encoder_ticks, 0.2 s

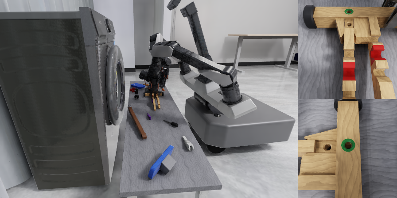R joints 36 129 -16 -60 -17 32, 213 -182 321, 27 9 -96, -6 -99 -11, 21. L joints -48 141 -90 6 -2 50, 282 -62 333, -3 -41 -91, -100 6 1, 11. Camera 451 1023 770, -12 -92 -37, -99 13 -1
2456,3515,1871,1362,1859,2417,21,1498,3654,1025,2118,2021,2622,11

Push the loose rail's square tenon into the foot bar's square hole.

2456,3515,1871,1362,1859,2417,0,1488,3670,991,2134,2026,2615,0
